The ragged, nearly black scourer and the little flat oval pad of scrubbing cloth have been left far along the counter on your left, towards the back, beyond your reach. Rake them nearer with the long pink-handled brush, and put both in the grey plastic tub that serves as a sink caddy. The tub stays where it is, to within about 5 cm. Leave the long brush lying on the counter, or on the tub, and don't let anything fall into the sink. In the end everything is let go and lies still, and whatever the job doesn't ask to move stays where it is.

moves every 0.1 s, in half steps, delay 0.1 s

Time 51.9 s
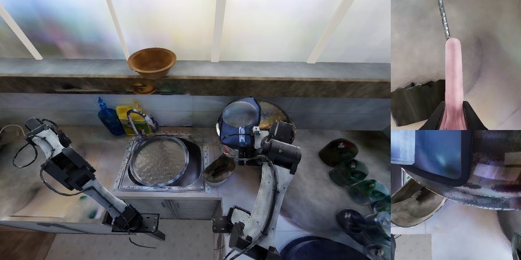C552 R555646328498588547600503498098 L323685361463588529564501577014

L471466559514502509490
L471466555512502505490
L471472553510502502490
L476476549510502500490
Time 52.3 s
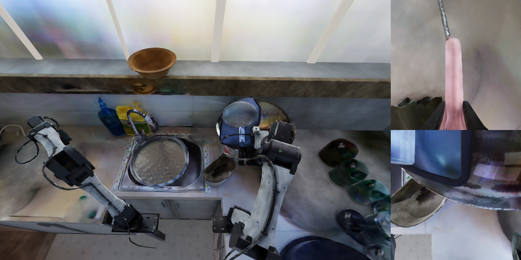C552 R555646328498588547600503498098 L317688367463588528563502578014

L482476545510502500490
L490480540512504503490
L496486536512504505490
L500492532512504503490
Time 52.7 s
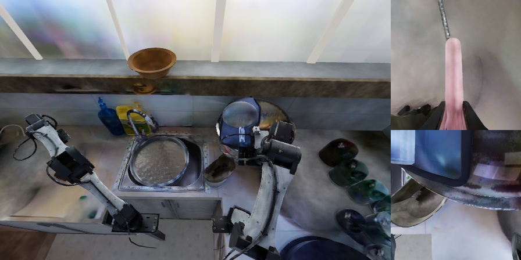C552 R555646328498588547600503498098 L314688369464589527562502578014

L500498532512504503490
L503500530510504502490
L505494528510504500490
L507490526510504500490
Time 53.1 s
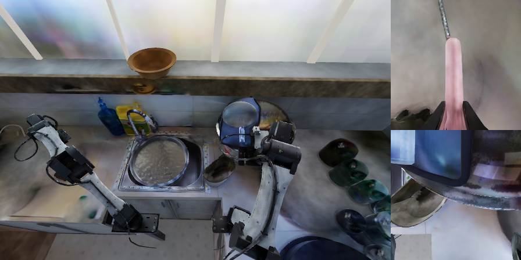C552 R555646328498588547600503498098 L314690370463589527562502578014

L507488526510504500490
L507488526510504500490
L507488526510504500490
L507488526510504500490
L505488524508504500490
L505490520508504500490
L499488514508504502490
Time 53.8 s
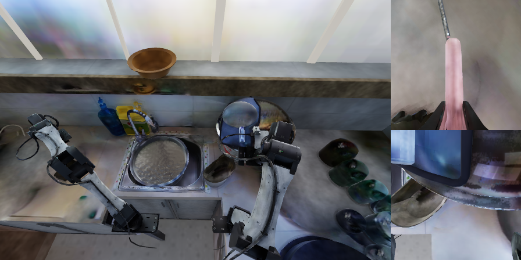C552 R555646328498588547600503498098 L314690371463588528563501578014

L500488510506502502490
L500492502
L498492498
L498494498
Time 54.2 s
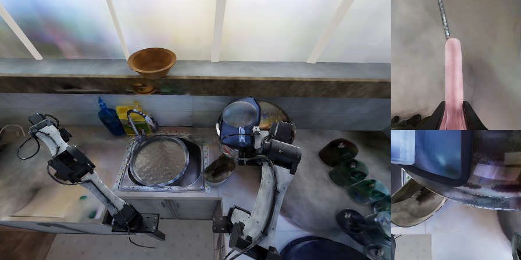C552 R555646328498588547600503498098 L315690373463588531564499577014

L498494498
L498494498
L498492496
L498492498
L498492498
L498492498
L498492498
L508478500502496502490
L520464503502494504490
L535468524504488504490
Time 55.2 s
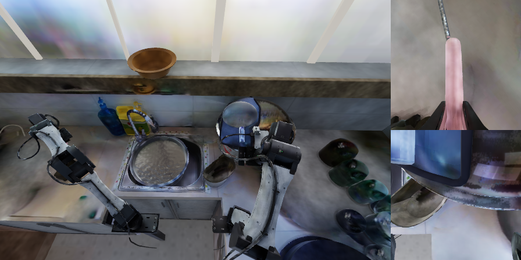C552 R555646328498588547600503498098 L315690373464588531563499577014

L546466542504484506490
L538478544504484506490
L526492533502484504490
L510498508500486500490
